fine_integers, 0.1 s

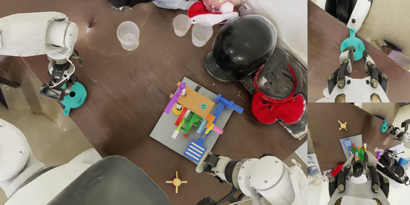R 298 -95 306, -23 43 -87, -11 88 46, 24. L 181 397 60, -44 -25 -86, -48 88 -1, 23. Camera 203 -3 1264, 13 12 -98, 69 -72 0
29811,-9488,30552,2410,-28512,-6869,2363,18127,39676,5983,6463,-25377,1869,2284

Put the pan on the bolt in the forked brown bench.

29820,-9483,30565,2407,-28497,-6893,2413,17752,40155,5894,6327,-25527,1726,2296
